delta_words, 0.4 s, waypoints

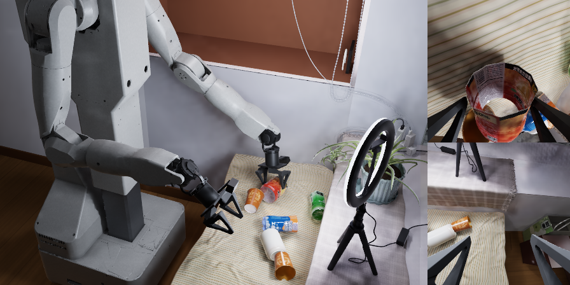R 62 996 1034, 72 59 -38, -36 -15 -92, 89. L 252 1271 1543, 9 92 -38, 75 -31 -58, 89. Base. Camera 1323, 0 56 83, 100 0 0

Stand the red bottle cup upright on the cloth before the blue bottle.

R right 0 open 1 L right 2 down 11 near 1 tipaway 0 close 1 B500500500
